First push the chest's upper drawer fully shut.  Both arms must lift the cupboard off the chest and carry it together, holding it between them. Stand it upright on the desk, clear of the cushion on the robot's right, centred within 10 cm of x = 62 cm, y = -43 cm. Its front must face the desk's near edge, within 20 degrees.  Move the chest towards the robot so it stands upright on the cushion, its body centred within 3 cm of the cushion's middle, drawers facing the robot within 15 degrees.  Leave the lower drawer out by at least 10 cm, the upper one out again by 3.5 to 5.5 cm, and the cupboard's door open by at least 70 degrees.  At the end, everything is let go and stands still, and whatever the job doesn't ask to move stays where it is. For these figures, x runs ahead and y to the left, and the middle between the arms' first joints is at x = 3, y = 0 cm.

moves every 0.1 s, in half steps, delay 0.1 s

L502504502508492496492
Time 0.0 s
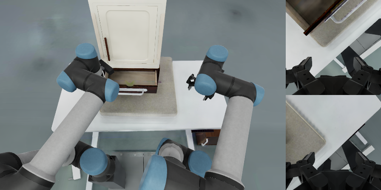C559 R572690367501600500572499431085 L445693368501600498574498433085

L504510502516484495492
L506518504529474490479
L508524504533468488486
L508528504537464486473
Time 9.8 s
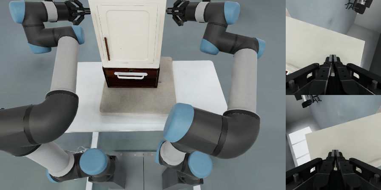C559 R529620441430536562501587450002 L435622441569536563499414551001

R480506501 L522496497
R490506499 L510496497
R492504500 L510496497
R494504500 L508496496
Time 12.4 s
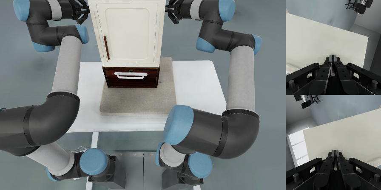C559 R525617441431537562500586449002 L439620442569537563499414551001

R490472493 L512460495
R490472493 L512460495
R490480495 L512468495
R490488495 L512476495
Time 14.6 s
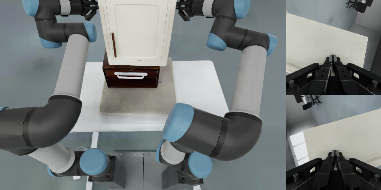C559 R537613440432537563499586449002 L451615441569537562500414551001

R555492483502500500499 L579488485504504498499
R555490483 L579488487504504498499
R555486483 L579488485
R555486483 L579486487502506500499
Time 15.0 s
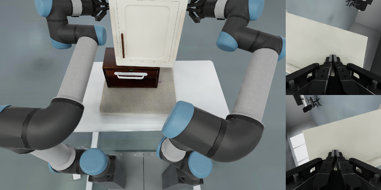C559 R549613438433537564498586448002 L463615440570537561501414551001

R555486485504500500499 L579486485502506498499
R555486485 L577486487502506498499
R555486485 L577486485502506498499
R555486483504500500499 L577486485502506500499
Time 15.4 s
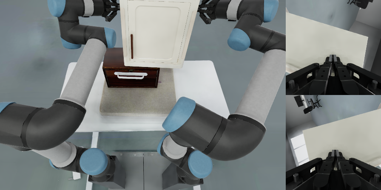C559 R563613436433537564498586448002 L477615440571537560502414551001

R557488485 L579486485
R557488487504502500499 L579486485
R557488487 L579488485502504498499
R557490489 L577488485502506498499
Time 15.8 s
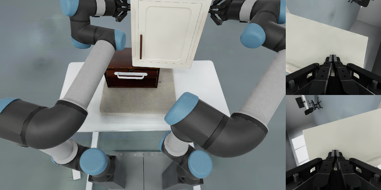C559 R573613434434537565497586449002 L487615439571538560502414551001

R557490489 L579488485502506498499
R557490489502502500499 L579490485502506498499
R557490489 L579488487504504498499
R557492489 L579490487502506498499
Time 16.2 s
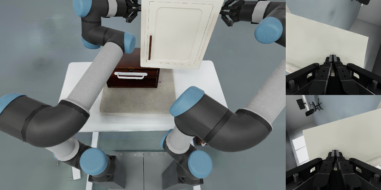C559 R585613433435537566496586449002 L499615438572537559503414551001

R557492489 L579490489502506498499
R557492489504500498499 L579490487502506498499
R557492489502502498499 L579488489
R559494490 L581488487
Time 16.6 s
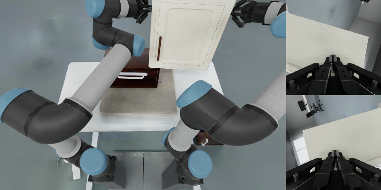C559 R597613431435536567496586449002 L511615437572537558504414551001

R559494490 L581488489502506498499
R559494490502500500499 L581486487502506498499
R557494489 L579484487502506498499
R557494489502502500499 L579484487502506498499
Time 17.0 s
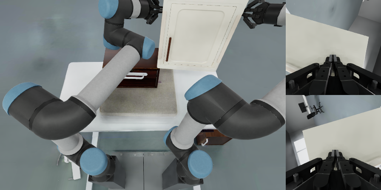C559 R609613429436536568495586449002 L523616436573538557505414551001

R557494491 L579484487502506496499
R559496492 L581484487502506496499
R559496490500502498499 L581484487
R557496489 L581486487
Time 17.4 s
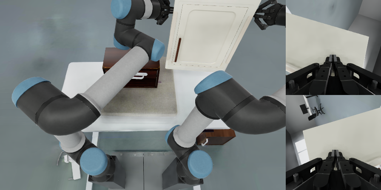C559 R621613428437536569495586450002 L535616435574537556505414551001

R557496489 L579486487
R557500489 L579490485502506498499
R557502489502502500499 L579492485502506498499
R555508489 L579500485502506498499
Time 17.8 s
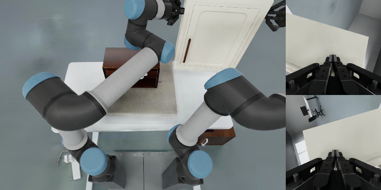C559 R632613426438536569494586450002 L547616435574537555506414551001

R555512491 L577502487
R551520491 L575510487502506498499
R549526491 L573514486502506496499
R543536493500502500499 L567524486502506496499
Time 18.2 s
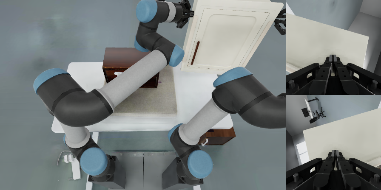C559 R644617424438535570493587451002 L558620434575538554507414550001

R539540492 L563530486
R530548494 L553542485
R526550496 L549548485
R518558497 L541554486
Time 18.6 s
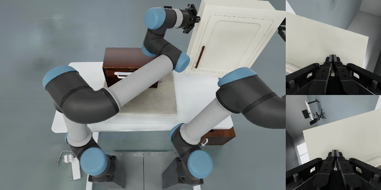C559 R652625423439535571493587451002 L566627434576536554506413550001

R512560497 L537558486
R504564496 L529560488
R500562498 L523562487
R496562498 L519562489
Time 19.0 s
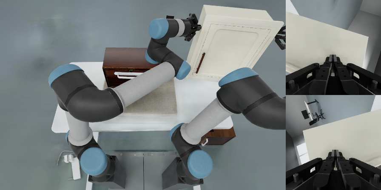C559 R656637423439535571493587451002 L570638433576536554506413550001

R492560498 L517562489
R490560497 L513560489
R490560499 L513560489
R490560499 L513562489
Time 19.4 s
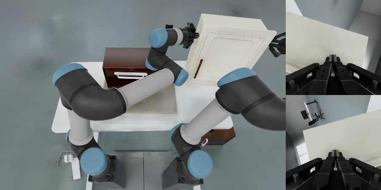C559 R656649423439535571492587451002 L571650433576536554506413550001

R490560499 L513562491
R490560499 L513562489
R490562499 L513562489
R490564499 L513564489
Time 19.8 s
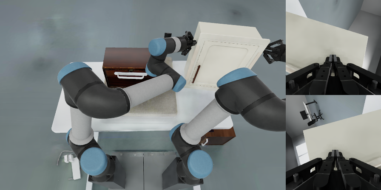C559 R656661423439535571493587451002 L571662433576536554506413550001

R490564499 L513564491
R490564499 L513564491
R490566499 L513564491
R490564499 L513560489
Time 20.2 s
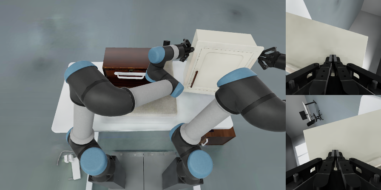C559 R656672423439535571493587451002 L571674433576536554506413550001

R490560499 L513556489
R490546499 L513540489
R490534499 L513528489
R490522499 L513514489
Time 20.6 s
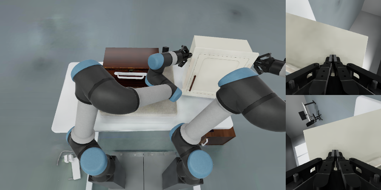C559 R656682423439535571493587451002 L571684433576536554506413550001

R490518499 L513510489
R490516499 L513508491
R492514500 L511508491
R492514500 L511508491
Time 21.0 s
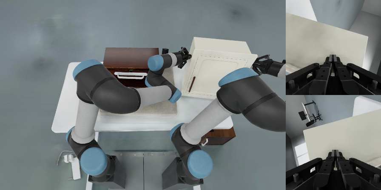C559 R656685423439535571493587451002 L571687433576536554506413550001

R494516500 L511506491
R492512500 L510502493
R492508500 L508500493
R492506500 L508500493
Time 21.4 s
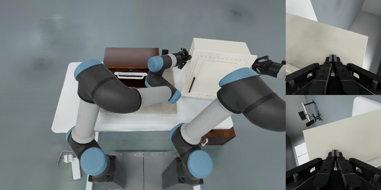C559 R656686423439535571493587451002 L571688433576536554506413550001

R492506500 L508500493
R492506500 L508500493
R492506500 L508500493
R492506500 L508500493
R492506500 L508500493
R492506500 L508500493
R492506500 L508500493
R492506500 L508500493
R492506500 L508500493
R492506500 L508500493
R502504498 L500498496
R512504497 L490498497
R520504493 L482498501
R523502491 L478496503
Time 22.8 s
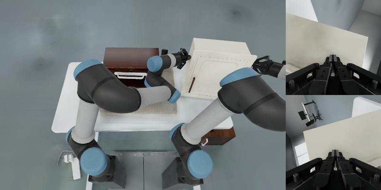C559 R658686422439535571493587451002 L570689433576536553506413550001

R532502466500500498499 L462482506
R540502442 L446472505
R526510401505502478499 L409460508498500500499
R505512380510502461499 L385456509
